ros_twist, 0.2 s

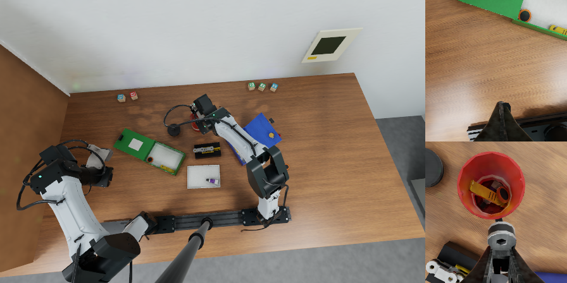R 427 -18 135, 39 18 -90, 49 -87 5, 16. L 200 362 214, 20 -4 -98, -20 -98 0, 0. Camera 55 -27 896, 34 -2 -94, -8 -100 -1

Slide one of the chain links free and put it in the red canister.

right_twist: {linear: {x: 0.002, y: 0.000, z: -0.003}, angular: {x: 0.00, y: 0.00, z: 0.00}}
right_gripper: {position: 0.010}
left_twist: {linear: {x: 0.000, y: 0.000, z: 0.000}, angular: {x: 0.00, y: 0.00, z: 0.00}}
left_gripper: {position: 0.000}
